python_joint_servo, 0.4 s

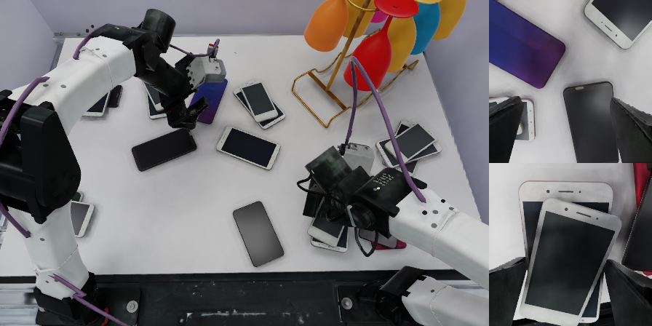R joints 37 69 39 -46 19 48, 181 -204 55, 39 -13 -91, -24 -97 3, 77. L joints -16 122 102 -52 26 52, 426 118 89, 14 -50 -85, -96 -27 0, 89. Camera -5 -6 704, 42 -1 -91, -1 -100 1
right.servo_j([0.644, 1.213, 0.676, -0.797, 0.329, 0.846])
right.gripper.move(0.077)
left.servo_j([-0.285, 2.123, 1.776, -0.899, 0.455, 0.915])
left.gripper.move(0.089)

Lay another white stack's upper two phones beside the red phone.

right.servo_j([0.642, 1.213, 0.598, -0.678, 0.387, 0.895])
right.gripper.move(0.035)
left.servo_j([-0.435, 2.211, 1.927, -1.056, 0.564, 1.141])
left.gripper.move(0.090)
